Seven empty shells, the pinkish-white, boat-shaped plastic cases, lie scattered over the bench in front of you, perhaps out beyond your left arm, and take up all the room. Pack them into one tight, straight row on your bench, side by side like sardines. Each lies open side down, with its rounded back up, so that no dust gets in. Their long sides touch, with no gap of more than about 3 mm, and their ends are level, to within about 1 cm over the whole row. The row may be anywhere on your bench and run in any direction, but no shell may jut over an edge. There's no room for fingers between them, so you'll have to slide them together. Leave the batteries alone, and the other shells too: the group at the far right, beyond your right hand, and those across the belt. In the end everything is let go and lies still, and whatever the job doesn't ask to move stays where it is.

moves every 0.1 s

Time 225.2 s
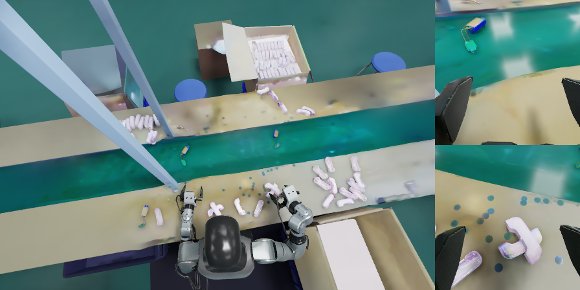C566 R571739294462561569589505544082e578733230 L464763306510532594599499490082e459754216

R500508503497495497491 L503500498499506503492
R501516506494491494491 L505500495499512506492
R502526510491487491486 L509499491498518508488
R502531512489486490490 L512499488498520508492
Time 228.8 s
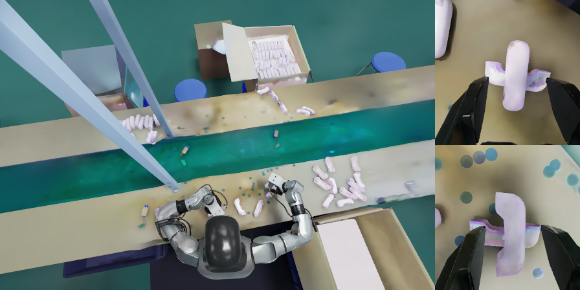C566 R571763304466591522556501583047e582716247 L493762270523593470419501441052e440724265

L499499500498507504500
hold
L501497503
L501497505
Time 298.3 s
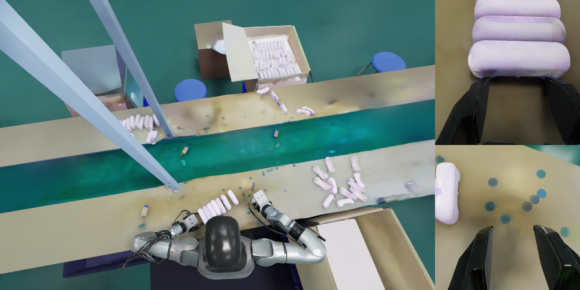C566 R546759288468575558586498551035e586704232 L475779264568563538551497414050e423710239

L521497512
L520496511
L520496511
L517496510
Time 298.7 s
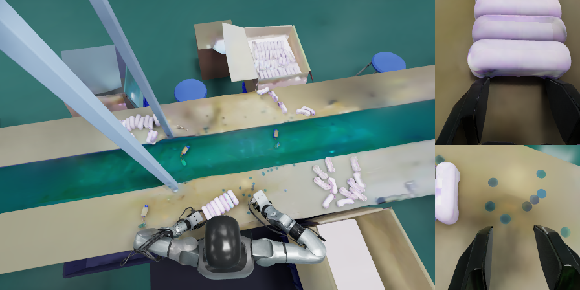C566 R546759288468575558586498551035e586704232 L480779267567563538551497414050e423712241

L515496509
L510495506
L508495505502501498500
L501492501502501498500
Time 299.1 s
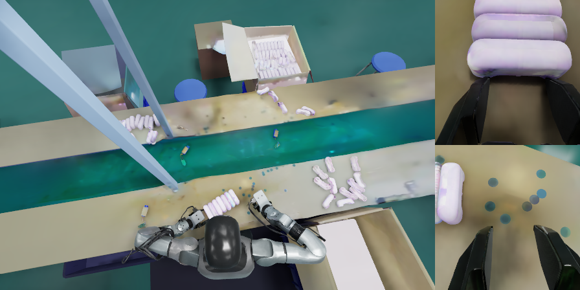C566 R546759288468575558586498551035e586704232 L482779268567564538552497414050e423712242

L495490499502501498500
L488478493502502497500
L484468487502503497500
L480461484502502497500
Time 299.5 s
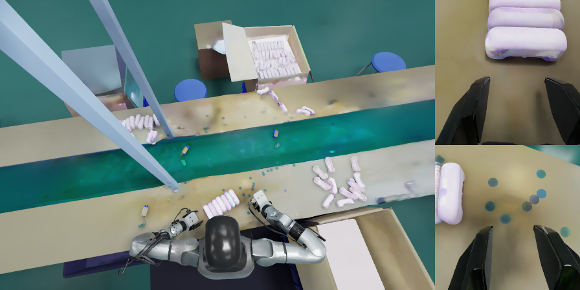C566 R546759288468575558586498551035e586704232 L473773266565564540553499415050e423704235

L481459482501503496500
L482462482501504495500
L483466483501504496500
L492479490501504496500e508483494
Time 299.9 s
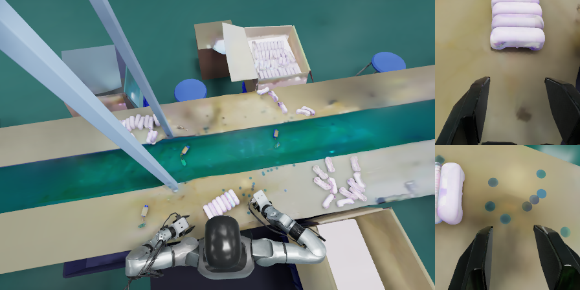C566 R546759288468575558586498551035e586704232 L465761259566564540552499415050e427692224

L499490496500502497500e503493503
L505495503502502497500
L504495507504501499500
L503497504
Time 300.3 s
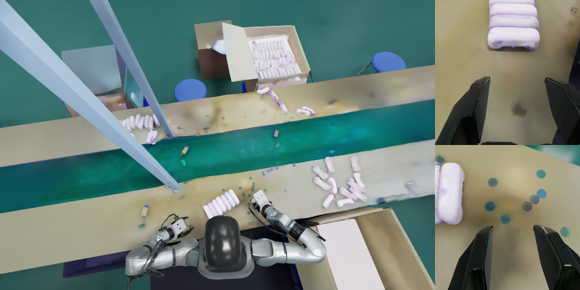C566 R546759288468575558586498551035e586704232 L464759258568563539552498414050e427690225

L503497503
L502498501
L502499501
hold
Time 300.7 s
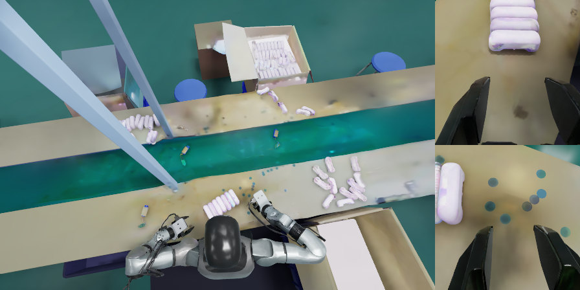C566 R546759288468575558586498551035e586704232 L465759259568562539551498414050e427690225

hold
hold
hold
hold
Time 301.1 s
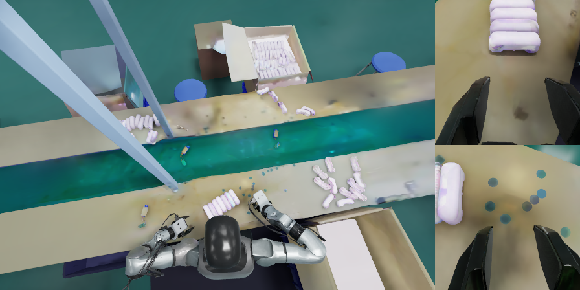C566 R546759288468575558586498551035e586704232 L465759259568562539551498414050e427690225

hold
hold
hold
hold
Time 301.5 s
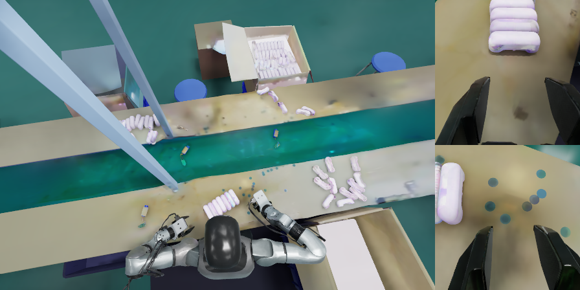C566 R546759288468575558586498551035e586704232 L465759259568562539551498414050e427690225

hold
hold
hold
hold
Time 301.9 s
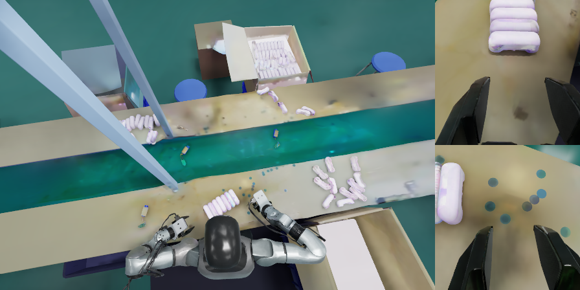C566 R546759288468575558586498551035e586704232 L465759259568562539551498414050e427690225

done
